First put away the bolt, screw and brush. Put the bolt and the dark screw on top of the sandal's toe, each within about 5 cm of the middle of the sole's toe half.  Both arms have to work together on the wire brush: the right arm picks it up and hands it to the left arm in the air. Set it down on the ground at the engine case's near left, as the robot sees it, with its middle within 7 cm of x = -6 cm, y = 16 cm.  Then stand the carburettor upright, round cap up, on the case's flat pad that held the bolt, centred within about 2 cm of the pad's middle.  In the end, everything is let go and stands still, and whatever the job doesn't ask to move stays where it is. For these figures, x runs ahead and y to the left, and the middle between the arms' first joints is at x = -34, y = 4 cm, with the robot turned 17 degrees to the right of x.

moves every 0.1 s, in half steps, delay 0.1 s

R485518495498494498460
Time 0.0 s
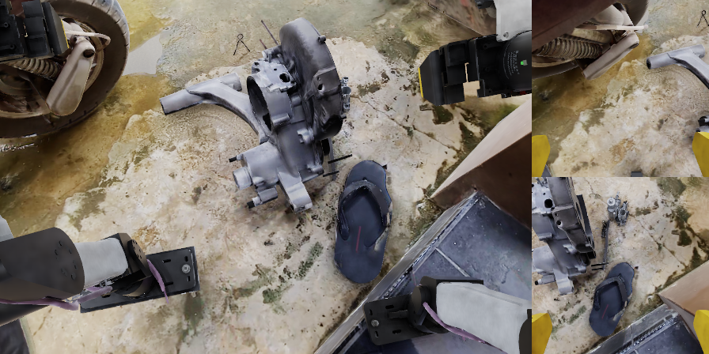C570 R562603322488588546597501523094 L416604332489588546598501521094

R469536490498488498460
R454556485496482497460
R450556483499482496472
R450554486503482496481
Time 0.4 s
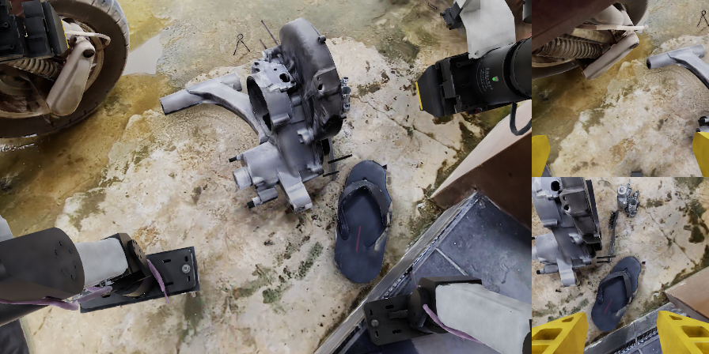C570 R556611320485590541595502531039 L416604332489588546598501521094

R449554488505484497495
R452556487505486497500
R452556487505488497500
R467534494507494497500
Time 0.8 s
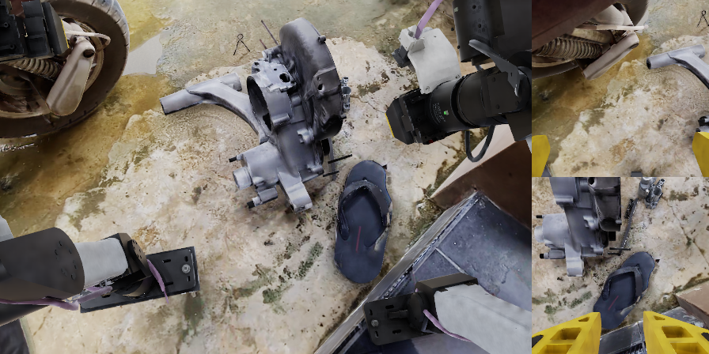C570 R547623316482592536591501542028 L416604332489588546598501521094

R469536494507494497500
R465540491507492497500
R457556482503488496500
R468540486502494498500
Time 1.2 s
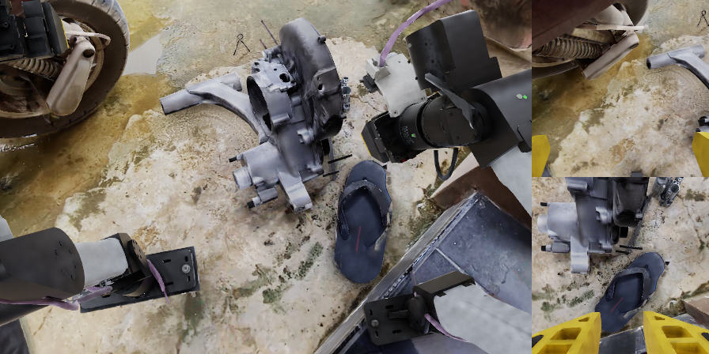C570 R541631313482592534587499550028 L416604332489588546598501521094

R468538488504494499500
R464542485504492499500
R455556477503488496500
R468542484502494498500
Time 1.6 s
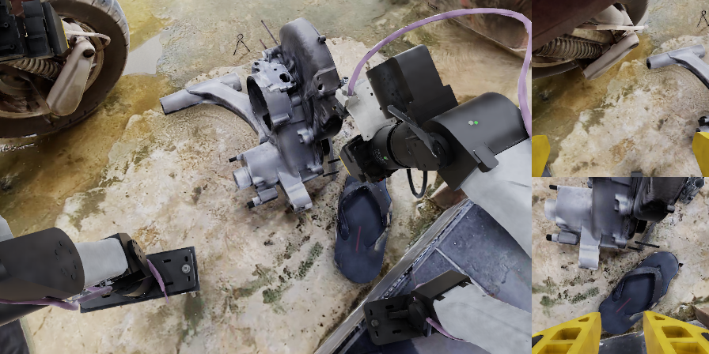C570 R534640309481593531582498557028 L416604332489588546598501521094

R470540486504494499500
R466546486504494499500
R457560478503490496500
R468544484501492496500
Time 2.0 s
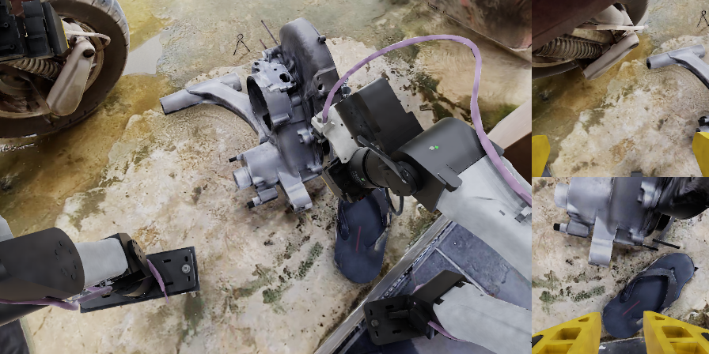C570 R528649304480594529578497563028 L416604332489588546598501521094

R468546488503494496500
R466552486503492496500
R460566474501490494500
R471552480501494496500
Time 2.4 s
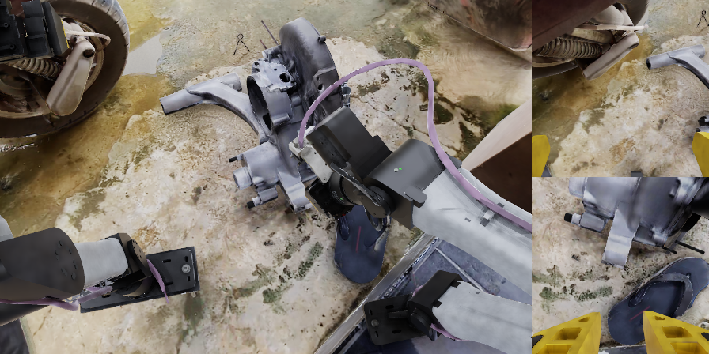C570 R522657300481594527572495569028 L416604332489588546598501521094

R470548484502494498500
R466552486502492498500
R461566479501488496500
R469554482501492496500
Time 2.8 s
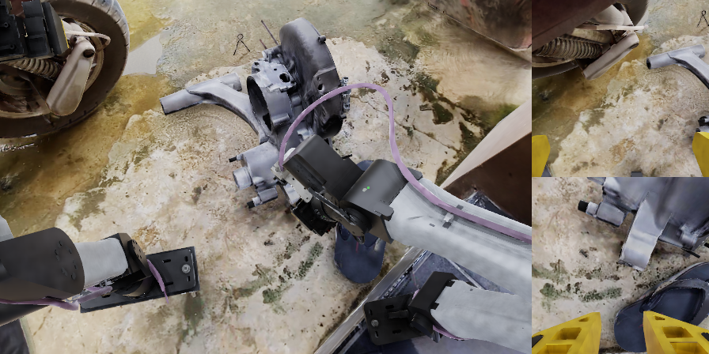C570 R517666296481595524566495575028 L416604332489588546598501521094

R470552484502492498500
R466554486504492499500
R463568479503488496500
R473554483500492498500
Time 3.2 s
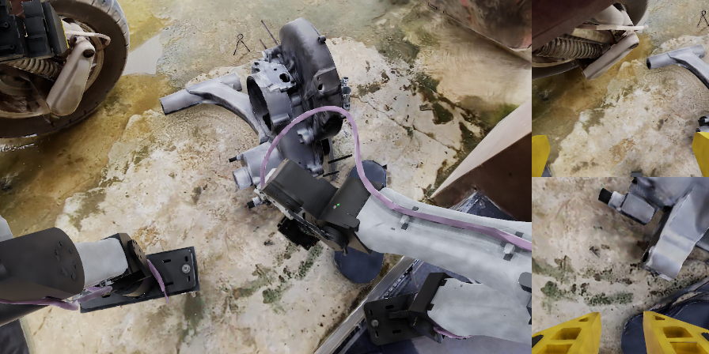C570 R512676291482596521560494580028 L416604332489588546598501521094

R474554489502492500500
R469558490504490501500
R465574481500484498500
R474558485500488498500
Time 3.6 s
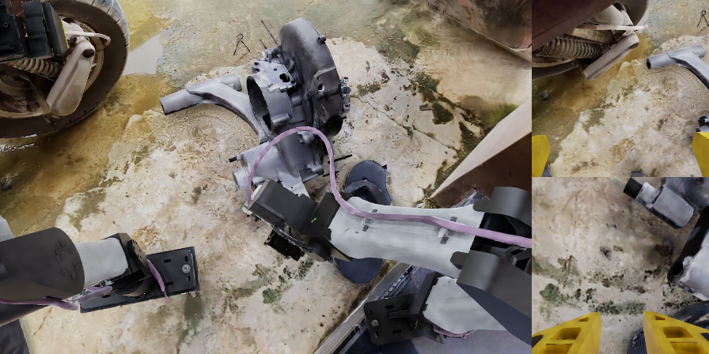C570 R508686288482597519554494584028 L416604332489588546598501521094

R476558496502486500500
R476560500502484502500
R476570496500482502500
R481566492500482500500
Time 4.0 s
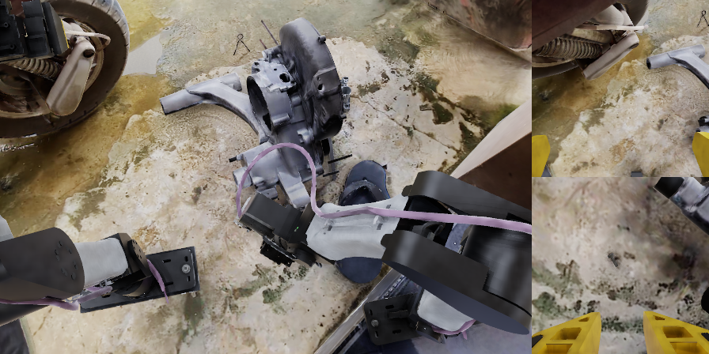C570 R505697287483597517548493587028 L416604332489588546598501521094

R482550499500482502500
R481538503499482504500
R485532503497484504500
R487526504497484504500
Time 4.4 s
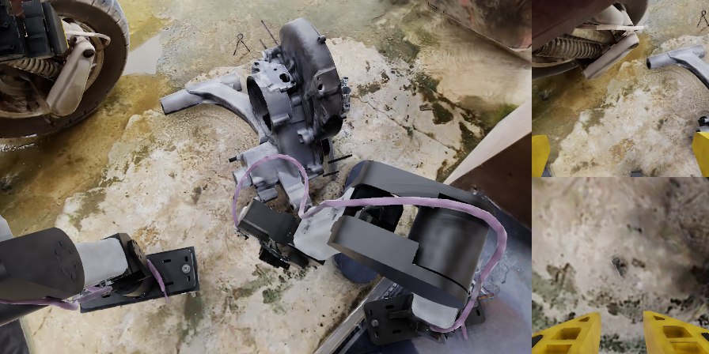C570 R503705286482597516541493591028 L416604332489588546598501521094

R489522506498488502500
R489518506498490502500
R489518506498490502500
R493520505498490502500
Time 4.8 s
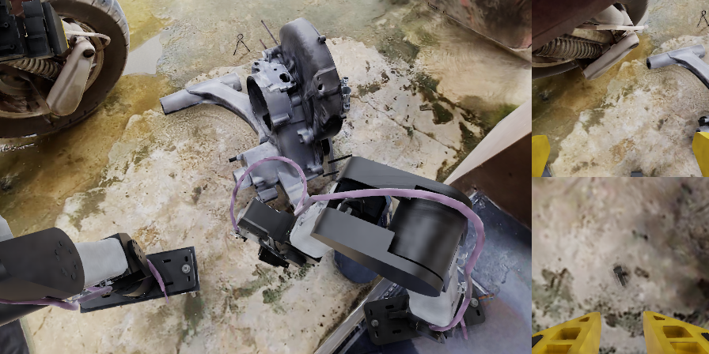C570 R502709287481597514536493593028 L416604332489588546598501521094

R495520503496492499500
R498514500496494499500
R496508499
R498504498
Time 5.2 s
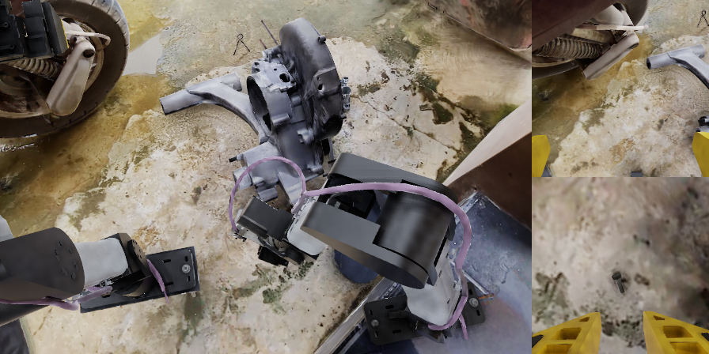C570 R502711288480597514533493594028 L416604332489588546598501521094

R500504498
R500506498
R500506498
R503506496
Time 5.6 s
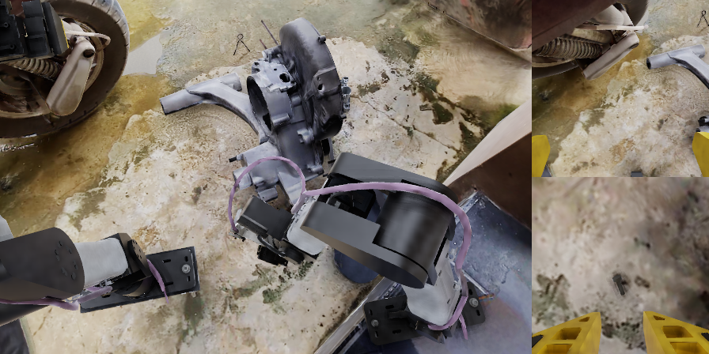C570 R501711288479597513533494594028 L416604332489588546598501521094

R505504497
R505502497
R504502499
R505502497
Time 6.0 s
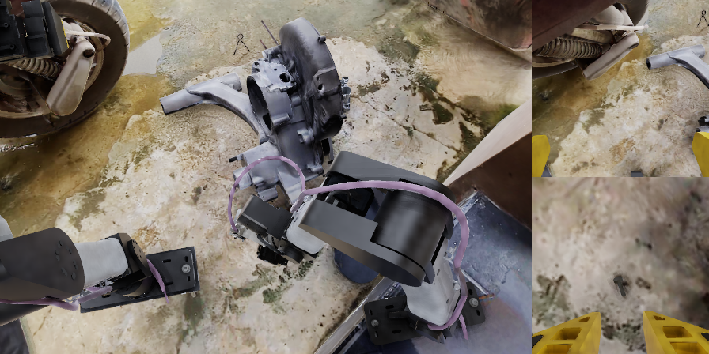C570 R501711288479597512532495594028 L416604332489588546598501521094

R502502498
hold
hold
hold
hold
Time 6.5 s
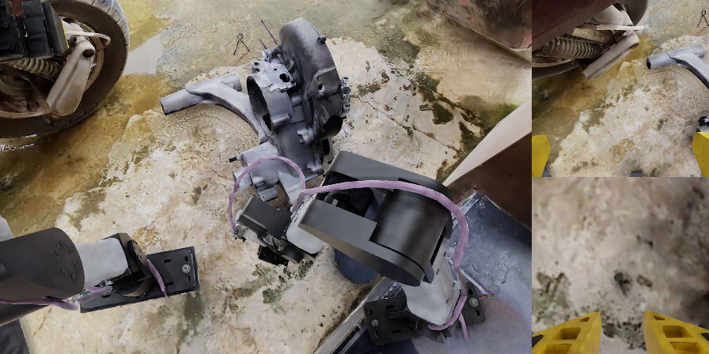C570 R501711287480597512532495595028 L416604332489588546598501521094

hold
R494518501
R489534502
R487536502
R483532505
R478522508505500505500
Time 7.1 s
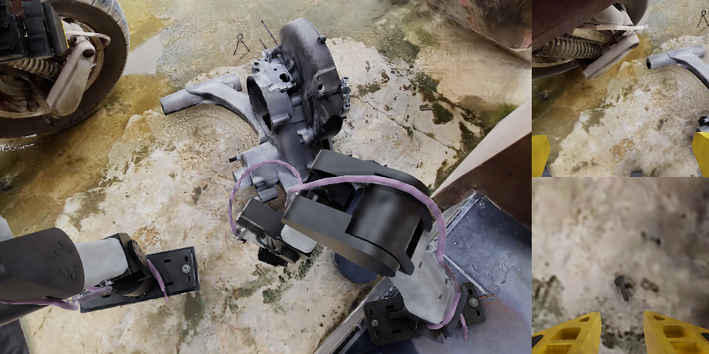C570 R502717287483598510532496595028 L416604332489588546598501521094

R478520510505500507500
R482514507503500505500
R487512506
R487512506
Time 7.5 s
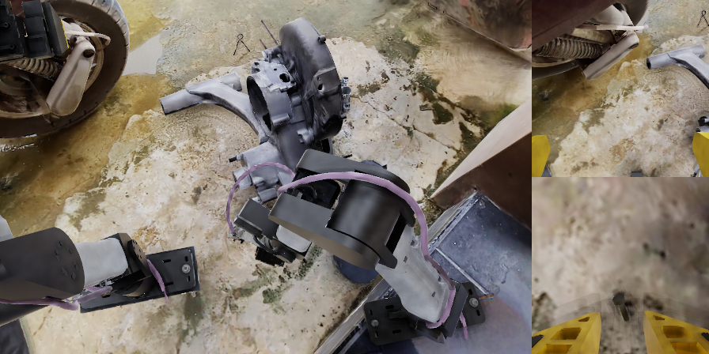C570 R500721288482598511532495595028 L416604332489588546598501521094

R489514504
R491516502
R491514502
R489508502
